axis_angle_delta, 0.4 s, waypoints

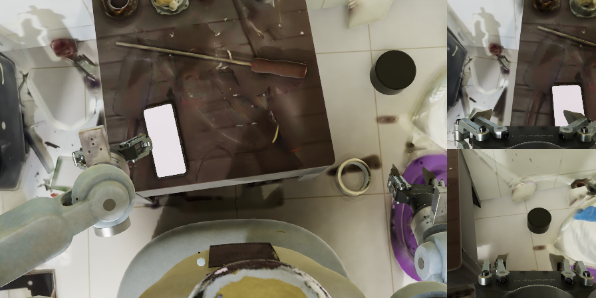R 249 -360 433, 60 -7 -80, -14 -99 -1, 59. L 334 223 463, 44 8 -89, 17 -99 0, 103. Camera 121 20 1674, 15 -1 -99, -6 -100 0

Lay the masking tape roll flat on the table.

right position: -2.2 -0.5 -10.1; rotation: 0.09 0.71 -0.70 9.4; gripper: 5.2
left position: 0.0 0.0 0.0; rotation: -0.95 0.08 0.31 0.1; gripper: 10.3
